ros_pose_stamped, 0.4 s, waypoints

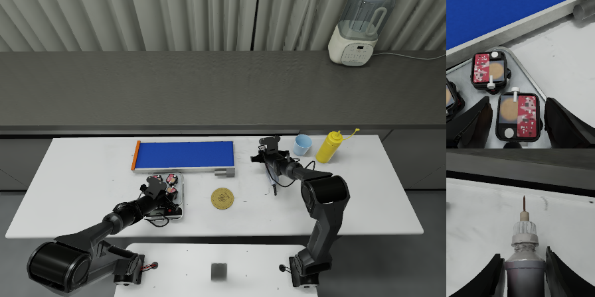R 453 -198 63, 73 16 -67, 21 -98 0, 33. L 254 189 83, 65 -33 -69, -49 -87 -4, 44. Camera -133 -25 933, 57 1 -82, 1 -100 0
right_pose: {position: {x: 0.4529, y: -0.1979, z: 0.0633}, orientation: {x: -0.908, y: -0.095, z: -0.406, w: 0.043}}
right_gripper: {position: 0.0327}
left_pose: {position: {x: 0.2535, y: 0.1887, z: 0.0830}, orientation: {x: 0.886, y: -0.241, z: 0.388, w: 0.082}}
left_gripper: {position: 0.0444}

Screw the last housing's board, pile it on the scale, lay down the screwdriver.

right_pose: {position: {x: 0.4511, y: -0.1977, z: 0.0229}, orientation: {x: -0.923, y: -0.098, z: -0.370, w: 0.039}}
right_gripper: {position: 0.0080}
left_pose: {position: {x: 0.2413, y: 0.1946, z: 0.1358}, orientation: {x: 0.839, y: -0.232, z: 0.486, w: 0.079}}
left_gripper: {position: 0.0441}
